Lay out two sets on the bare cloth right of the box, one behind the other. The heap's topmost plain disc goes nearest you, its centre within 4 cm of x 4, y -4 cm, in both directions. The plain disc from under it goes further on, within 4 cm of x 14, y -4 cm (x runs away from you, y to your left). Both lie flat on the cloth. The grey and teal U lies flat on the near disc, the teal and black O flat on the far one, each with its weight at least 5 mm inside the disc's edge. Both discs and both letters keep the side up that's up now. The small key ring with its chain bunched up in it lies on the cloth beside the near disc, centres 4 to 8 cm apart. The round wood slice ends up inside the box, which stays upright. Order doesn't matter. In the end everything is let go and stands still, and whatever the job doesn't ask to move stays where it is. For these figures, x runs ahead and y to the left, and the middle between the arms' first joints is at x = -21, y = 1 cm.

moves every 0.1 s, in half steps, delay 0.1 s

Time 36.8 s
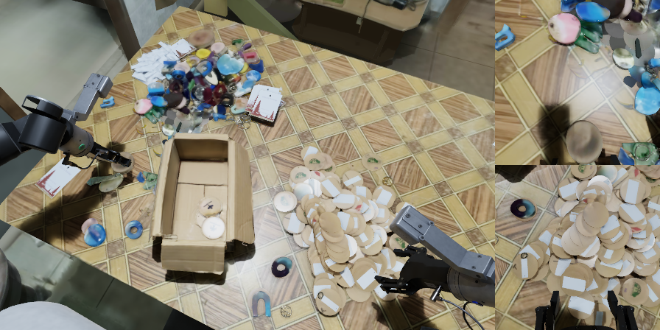C561 R572664284468590530568500573062e593601184 L416680351507596526596500474068e358601278

hold
hold
L502512504
L505524509
L505534513499500503500
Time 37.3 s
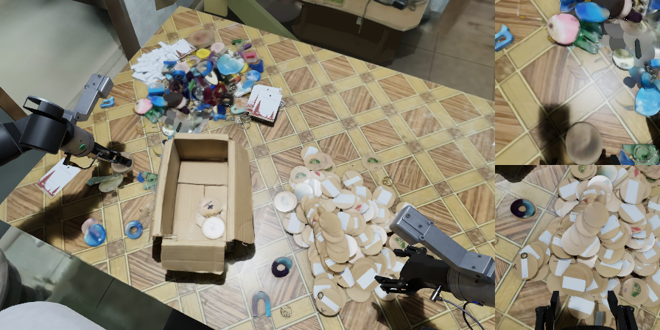C561 R572664284468590530568500573062e593601184 L417681352508596526596500473068e358601278

L505536513
L505530509
L502526508
L501518506
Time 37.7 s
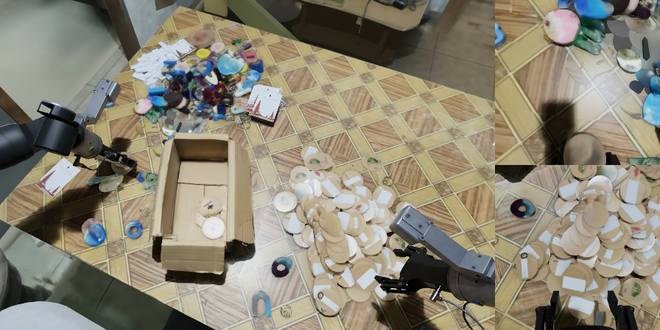C561 R572664284468590530568500573062e593601184 L418687354507596526596501473068e360601282

L502512504
L501506502500500500460
L501502502500500500460
L500500500500498500460
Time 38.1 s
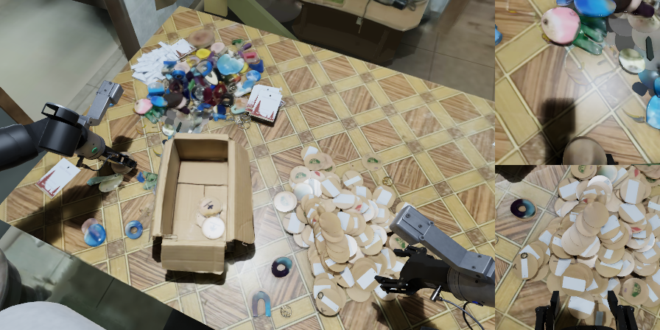C561 R572664284468590530568500573062e593601184 L418689355507596526596501473055e361601283

L500500500500498500460
L502500499500500500460
L502500499500500500460
hold
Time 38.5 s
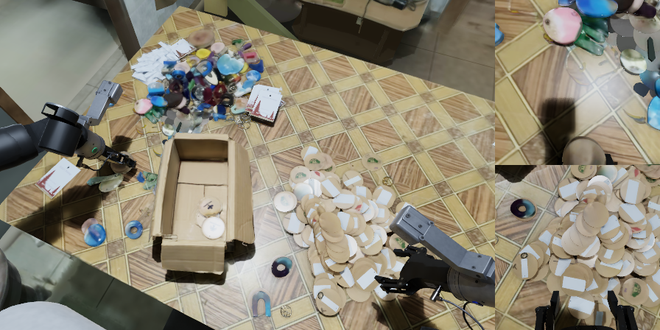C561 R572664284468590530568500573062e593601184 L417689355506596526597501474053e361601283

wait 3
L504476500500502500490
L507450501500504500490
L536416513505520497490
L562400520507534496490
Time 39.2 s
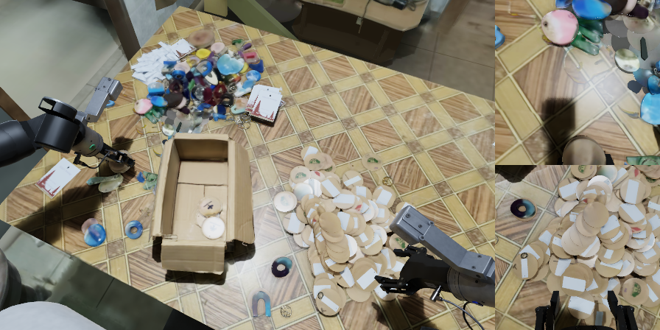C561 R572664284468590530568500573062e593601184 L419684354507597525595501470053e361600283

L582392524508542494490
L588390523508546494490
L595398519508546494490
L605406512508548494490
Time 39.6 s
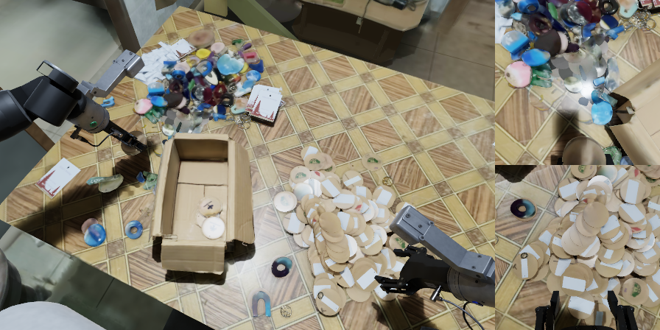C561 R572664284468590530568500573062e593601184 L435664357518595524582499443053e365596288

L615438497505550497490
L616464486504550500490
L603516468503550501490
L586556458500552500490
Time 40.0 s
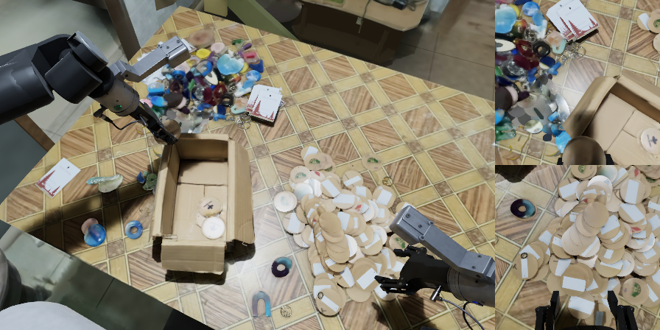C561 R572664284468590530568500573062e593601184 L458655355528594519556500417053e374588296

L558598446496550505490
L534616444496548506490e530506523
L517618451496540505490e526510520
L509608460496532505490
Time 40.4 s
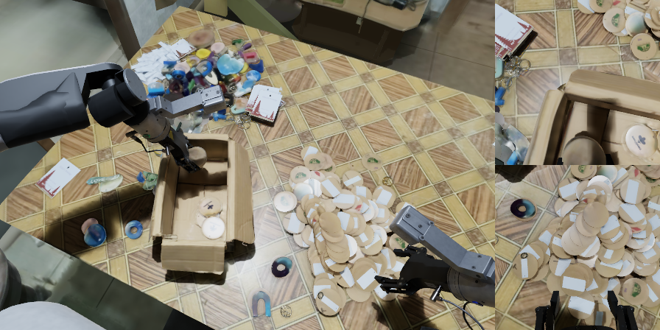C561 R572664284468590530568500573062e593601184 L469673346532594508524501403053e380590302

L502580477497518504490
L499558489497506504490
L500528500501500502514
L500510500500500500511
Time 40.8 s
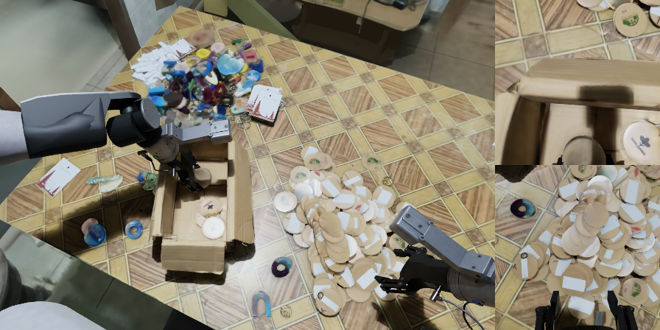C561 R572664284468590530568500573062e593601184 L470687342530595504513500401054e384592304

L500500500500500500509
hold
hold
hold
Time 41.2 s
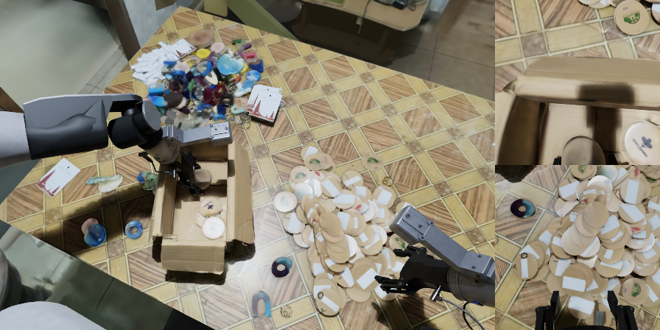C561 R572664284468590530568500573062e593601184 L470688342530595504513500401063e384592304

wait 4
L500476500
L500454500
L504428503
L504418503
L502406504
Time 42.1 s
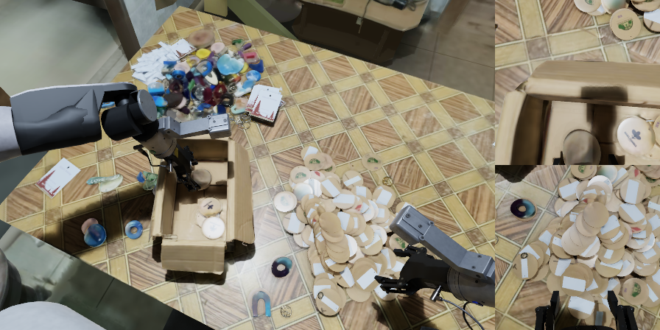C561 R572664284468590530568500573062e593601184 L469679342529596503513499401063e382589303

L499400503502500495500
L480398506503500492500
L462402506504500494500
L458428506502500499500
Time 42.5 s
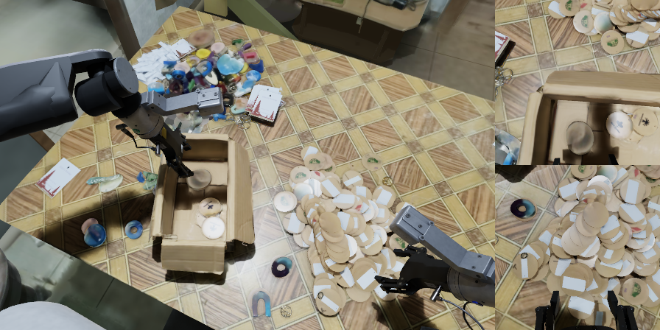C561 R572664284468590530568500573062e593601184 L467660342532595503513499401063e378584298

L463452503500500504500
L479478502
L493492504
hold
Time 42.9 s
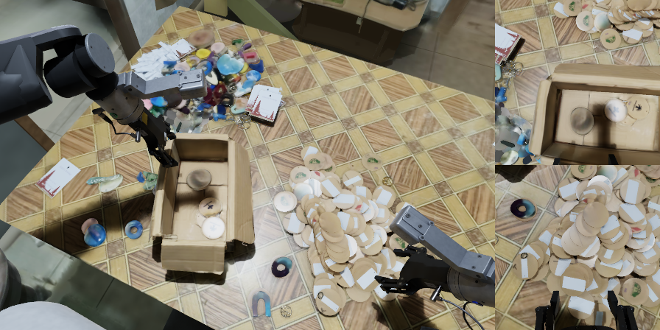C561 R572664284468590530568500573062e593601184 L461652342530595503512499401063e374581294

hold
hold
hold
hold
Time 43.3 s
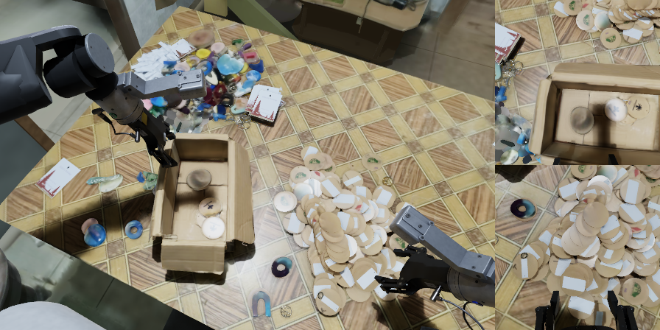C561 R572664284468590530568500573062e593601184 L461652342530595503513499401063e374581294

hold
hold
hold
hold
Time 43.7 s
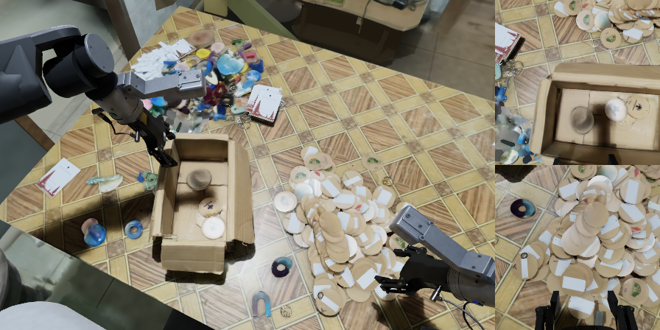C561 R572664284468590530568500573062e593601184 L461652342530595503513499401063e374581294

hold
hold
hold
hold
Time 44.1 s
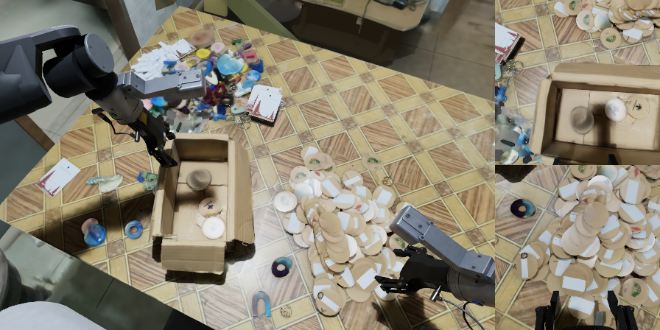C561 R572664284468590530568500573062e593601184 L461652342530595503513499401063e374581294

done
